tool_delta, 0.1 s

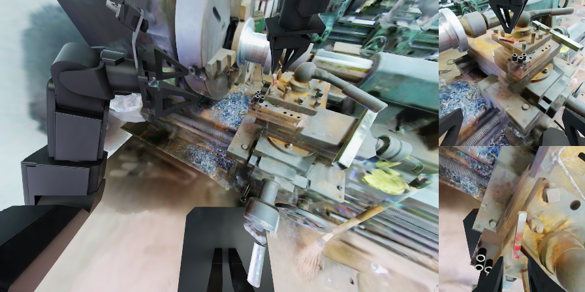R 150 188 338, 7 100 6, 100 -7 -3, 23. L -74 178 261, 89 35 28, 30 1 -95, 100. Base. Camera 1376, -1 87 50, 100 1 0

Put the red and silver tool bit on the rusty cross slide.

R498499500500500499501 L500500500500500500499 B500500500
